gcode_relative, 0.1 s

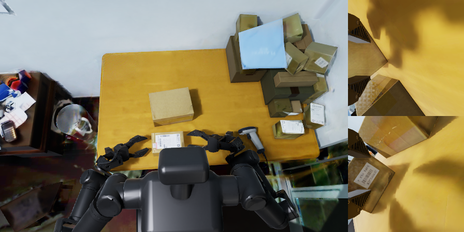R 270 -76 68, 27 83 -48, -84 -4 -54, 60. L 266 162 51, 38 -80 -46, 80 4 60, 60. Camera -11 29 1258, 34 -2 -94, -5 -100 1

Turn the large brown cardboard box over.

T1 G91 G1 X19.6 Y-13.7 Z15.2 A-1.1 B-0.2 C-0.5 S59.9
T2 G91 G1 X16.3 Y5.5 Z6.9 A1.2 B-1.0 C1.6 S60.1
